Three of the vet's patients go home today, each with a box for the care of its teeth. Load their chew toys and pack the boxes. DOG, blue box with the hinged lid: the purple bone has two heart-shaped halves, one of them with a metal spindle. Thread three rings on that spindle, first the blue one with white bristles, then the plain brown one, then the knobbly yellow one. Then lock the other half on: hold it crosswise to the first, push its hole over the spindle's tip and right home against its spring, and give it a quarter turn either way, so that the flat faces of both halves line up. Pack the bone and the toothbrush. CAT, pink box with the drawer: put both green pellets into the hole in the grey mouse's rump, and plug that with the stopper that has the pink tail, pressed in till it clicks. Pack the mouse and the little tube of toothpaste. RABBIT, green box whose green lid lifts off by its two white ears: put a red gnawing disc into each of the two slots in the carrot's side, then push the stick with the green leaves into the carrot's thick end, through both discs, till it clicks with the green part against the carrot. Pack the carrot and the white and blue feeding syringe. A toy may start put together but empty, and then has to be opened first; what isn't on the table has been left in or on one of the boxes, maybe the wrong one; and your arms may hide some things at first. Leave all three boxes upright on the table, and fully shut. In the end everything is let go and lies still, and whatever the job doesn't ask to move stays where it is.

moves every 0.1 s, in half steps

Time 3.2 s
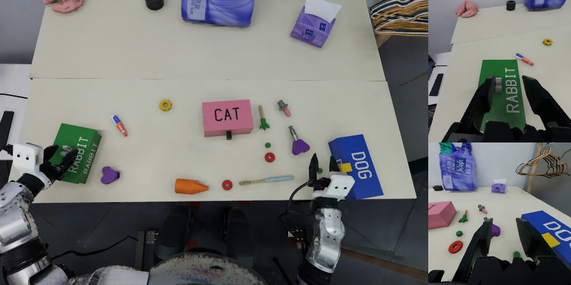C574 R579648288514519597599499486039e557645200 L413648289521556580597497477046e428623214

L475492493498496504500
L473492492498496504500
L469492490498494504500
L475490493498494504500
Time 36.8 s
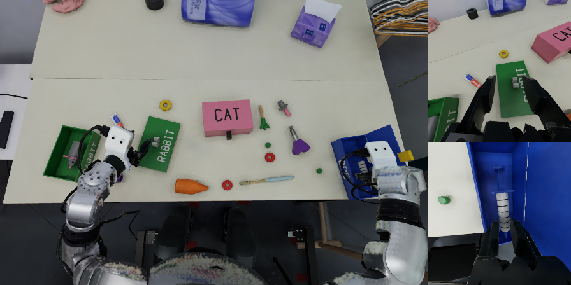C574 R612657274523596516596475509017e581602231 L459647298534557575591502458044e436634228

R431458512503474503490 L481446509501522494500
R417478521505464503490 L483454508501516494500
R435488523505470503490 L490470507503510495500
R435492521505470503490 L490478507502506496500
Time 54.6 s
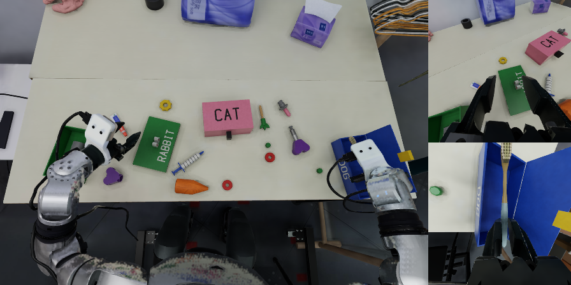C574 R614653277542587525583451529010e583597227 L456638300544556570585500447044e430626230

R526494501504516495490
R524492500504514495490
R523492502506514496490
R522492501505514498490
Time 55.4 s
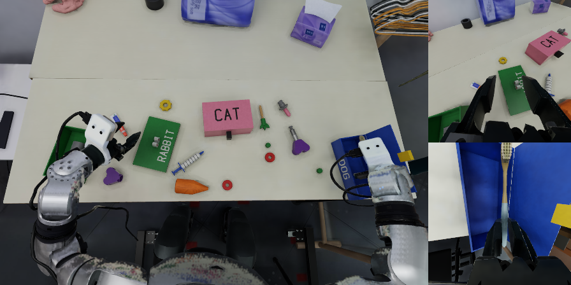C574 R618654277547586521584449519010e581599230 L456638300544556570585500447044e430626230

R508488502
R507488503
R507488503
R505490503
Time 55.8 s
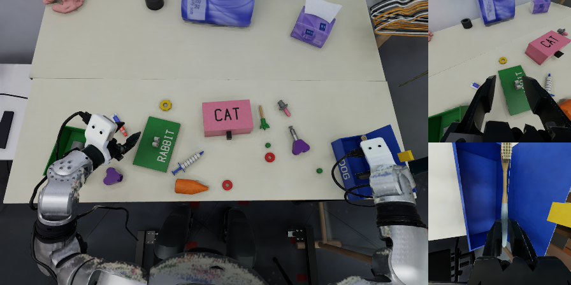C574 R619654277548585521584449518010e582599230 L456638300544556570585500447044e430626230

R503494503
R502496501
hold
hold
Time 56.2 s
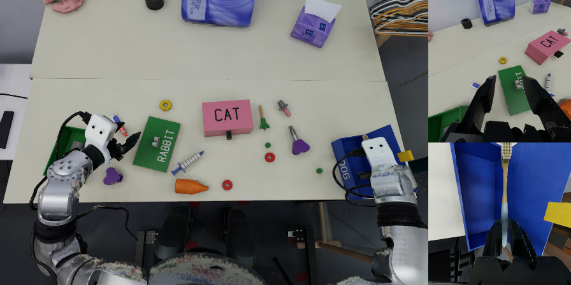C574 R619653277548585522584448518010e582599230 L456638300544556570585500447044e430626230

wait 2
R500508500502500501490
R502518501504500500490
R500538500
R498546499503500503490
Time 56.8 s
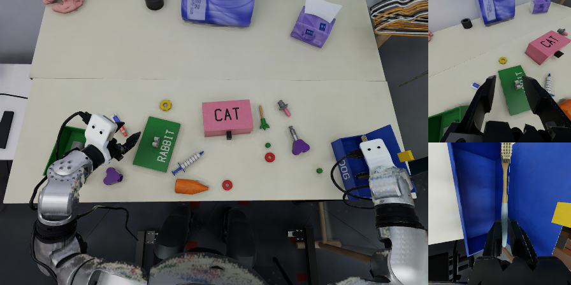C574 R620656277548584523583447517010e582601229 L456638300544556570585500447044e430626230

R497542501
R497536501
R498532499
R498530499
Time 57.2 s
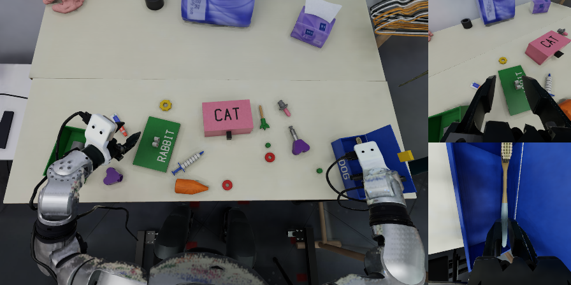C574 R620662278548584525584448517010e581604230 L456638300544556570585500447044e430626230

R499526497
R499524497
R499520497
R497520497
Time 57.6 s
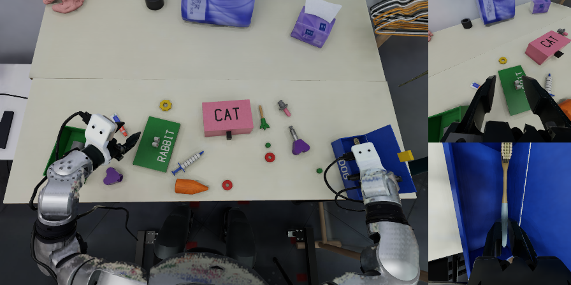C574 R620665278548584525584448517010e581606231 L456638300544556570585500447044e430626230

R497522497
R497518497
R498512495
R497508497
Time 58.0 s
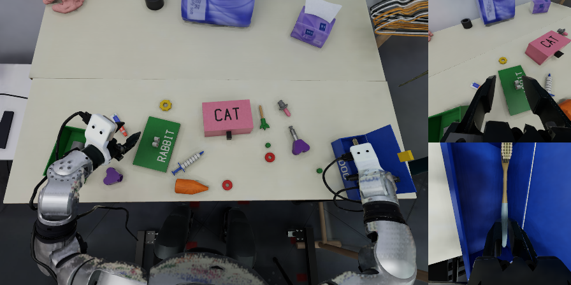C574 R620666278548584525584448517010e581606231 L456638300544556570585500447044e430626230

R497508497
R497508497
R497508497
R497508497
R497506497
R499504497
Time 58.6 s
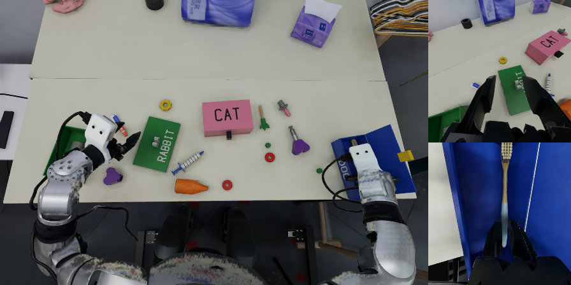C574 R620667278547585524584448517010e581607231 L456638300544556570585500447044e430626230

hold
hold
R501500498500498500514
R501500498500498500506
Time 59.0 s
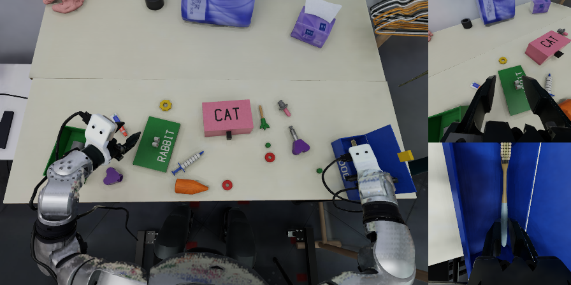C574 R619667278547585525584449517015e581607231 L456638300544556570585500447044e430626230

R500486500
R503470499
R501444498
R497428501
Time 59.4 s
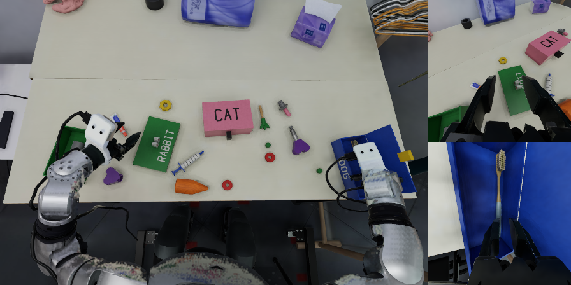C574 R619661278546585525584449516016e582604230 L456638300544556570585500447044e430626230

R473434505505498504500
R452450509510498507500
R426474517516496514500
R414484524520496518500
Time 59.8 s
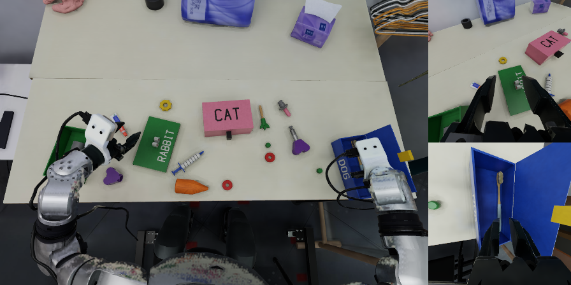C574 R612653279543585530586451514016e583599226 L456638300544556570585500447044e430626230

R409494522520496518500
R440492516514496513500
R438490520516496512506
R434490520518498513506
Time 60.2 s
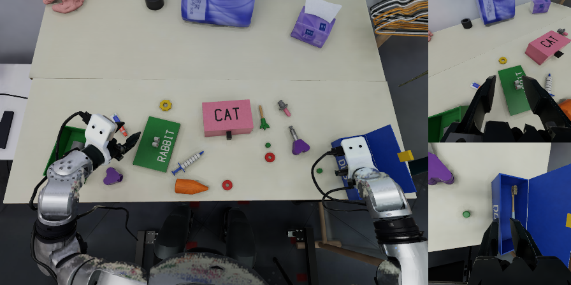C574 R602653281537585537589456512018e584600224 L456638300544556570585500447044e430626230

R415494522520496518500
R441490519516496512500
R438494520516496512500
R428496522518496513500
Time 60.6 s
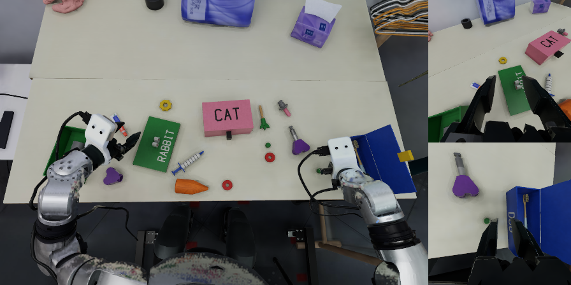C574 R590654284530584545592462510021e584602223 L456638300544556570585500447044e430626230

R412500523518496517500
R438494520514498513500
R439494518515498511505
R431498517516498512505
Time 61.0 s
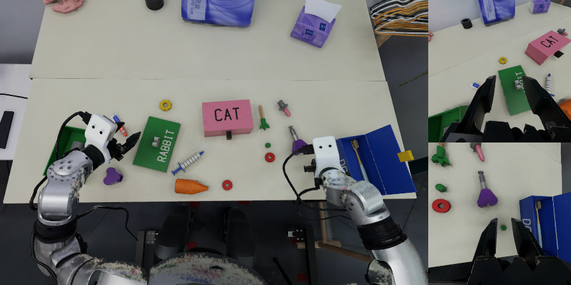C574 R578655286524582552594468508024e583605224 L456638300544556570585500447044e430626230

R411502521518496517500
R440496516514498513500
R441494517515498511500
R433496516516498512500
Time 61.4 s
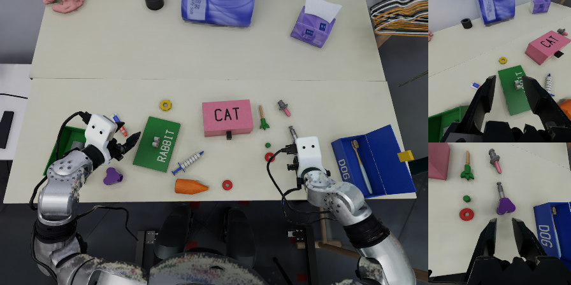C574 R567656289517579558596474507026e582610226 L456638300544556570585500447044e430626230

R414500520518496517500
R443494513515498511500e485538509
R445494514515498511506e482542510
R435496516517498510506
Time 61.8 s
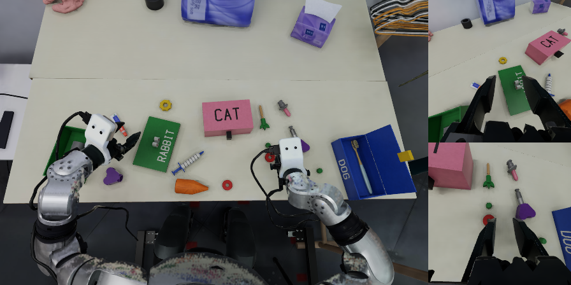C574 R554658291510577564598481507030e579618228 L456638300544556570585500447044e430626230

R421494523521496512500
R449492516516498509500
R448498512514498509500
R437500513515498511500
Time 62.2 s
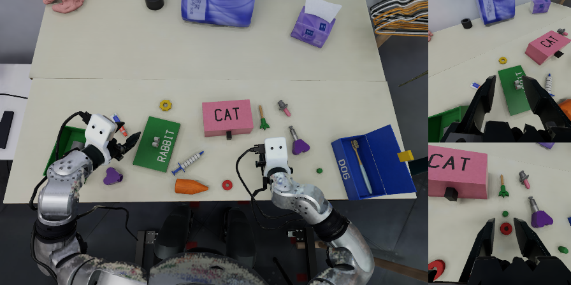C574 R544658293505571570599487507031e575624231 L456638300544556570585500447044e430626230

R416502516518496513500
R447498511514498509500
R451498511514498509500
R450500512514498509500
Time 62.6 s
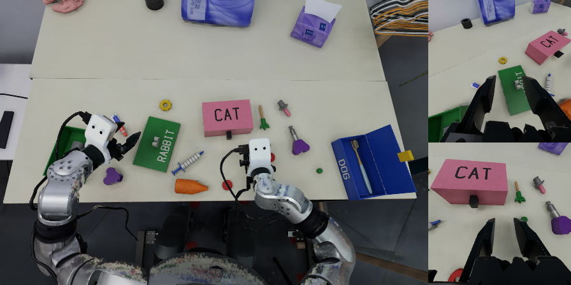C574 R533659296499566575599493507031e569629233 L456638300544556570585500447044e430626230

R440500512513498510500
R456498510510498507500
R464498507509498504500
R469498505509498504500
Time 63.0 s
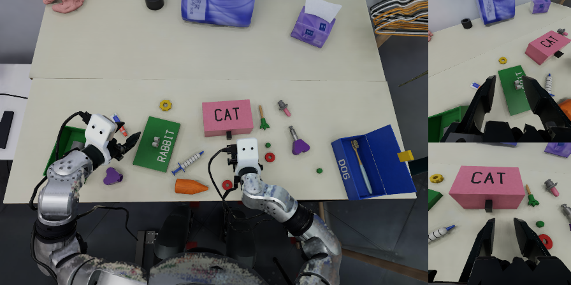C574 R525660297497563578600496508031e565632234 L456638300544556570585500447044e430626230

R467496505508498506500
R472496503508498506500
R474496504506498505500
R481494502505498504500
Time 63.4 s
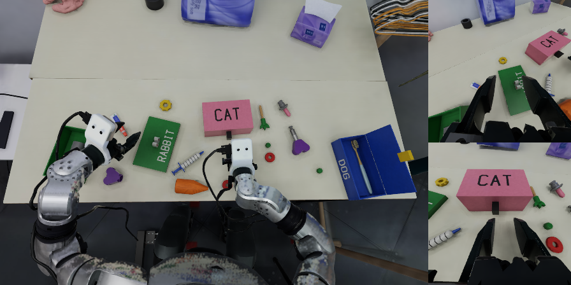C574 R522660298496560580600498507031e562634235 L456638300544556570585500447044e430626230

R479494502505496504500
R477494503506496505500
R472494503506496505500
R479494502505498504500
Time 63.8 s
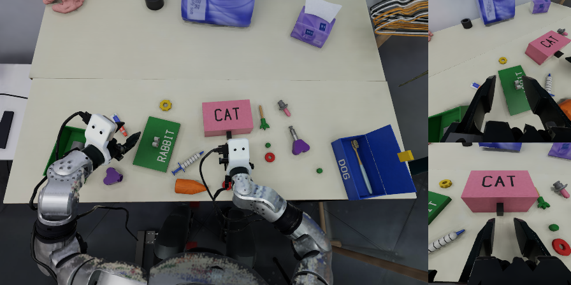C574 R520661299495559581600499507031e561635235 L456638300544556570585500447044e430626230

R487494499
R489492499
R489492499
R489492499
R489492499
R490492498
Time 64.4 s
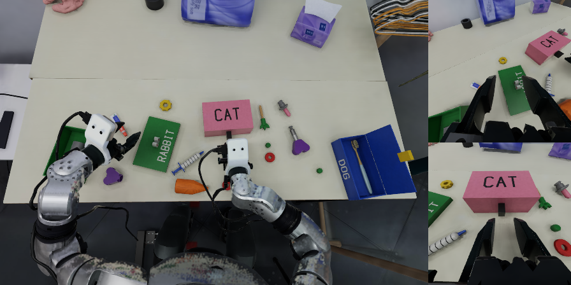C574 R519660299494558581600499508031e560635235 L456638300544556570585500447044e430626230

R492494498
R496498498
hold
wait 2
R499508513
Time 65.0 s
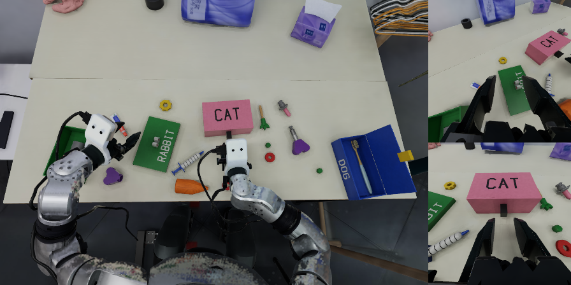C574 R518660298493558581600500508031e560635235 L456638300544556570585500447044e430626230

R497514525
R499520535501500498500
R499520539
R500516533
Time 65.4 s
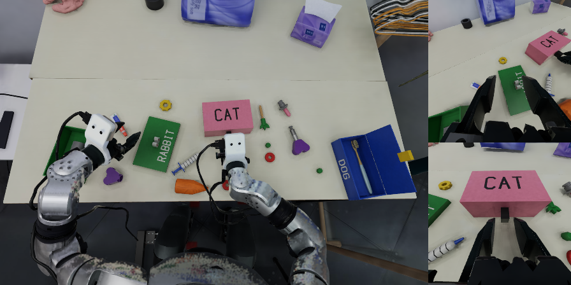C574 R518663304493558581600500509031e558635237 L456638300544556570585500447044e430626230

R502512525
R500504513
R500500509
R499496506502498501495
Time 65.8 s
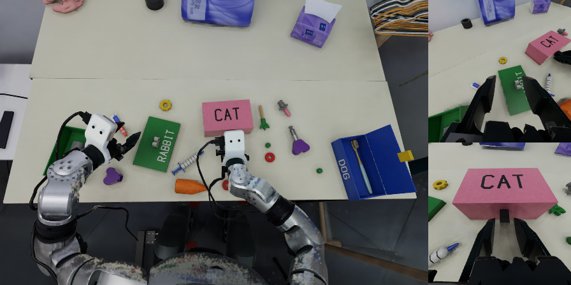C574 R518665305493558581600500508031e557635238 L456638300544556570585500447044e430626230

R500494504502498501495
R498494504502498501495
R500494504503500499495
R500496504503500499495
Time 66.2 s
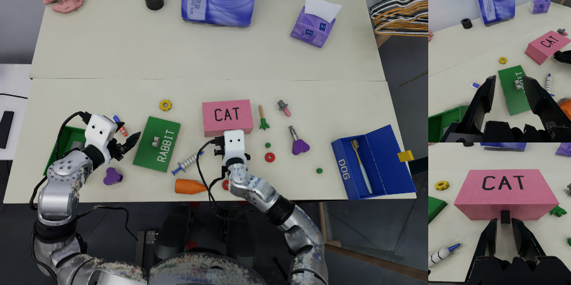C574 R518665306492558581600500509023e557635238 L456638300544556570585500447044e430626230

R501498503500500500495
R502500501500500500495
R500500500500500500495
R500502500498500499495
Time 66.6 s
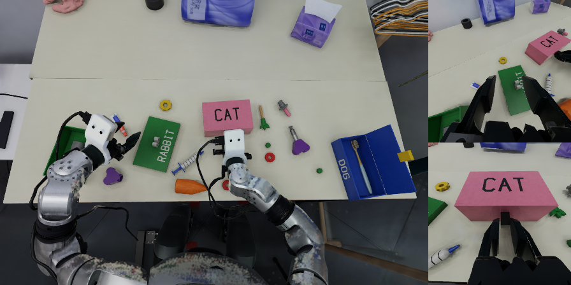C574 R518664306492557582600500509016e557634238 L456638300544556570585500447044e430626230

R500500500498500499495
hold
hold
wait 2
R500500496
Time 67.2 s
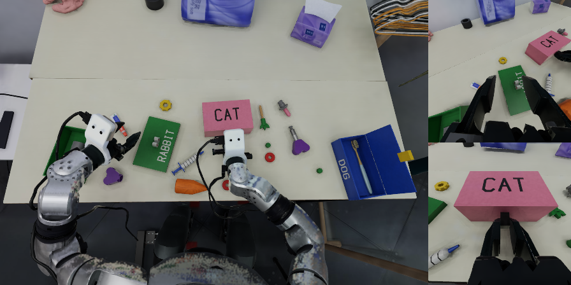C574 R518664306493558581600500509014e557634238 L456638300544556570585500447044e430626230

R501500489
R500500480
R502500472
R503500464
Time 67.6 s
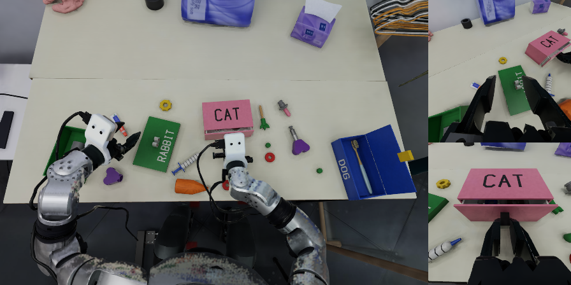C574 R518664304493558581600500509014e558635237 L456638300544556570585500447044e430626230

R504500458
R504500453
R502500453
R502500468
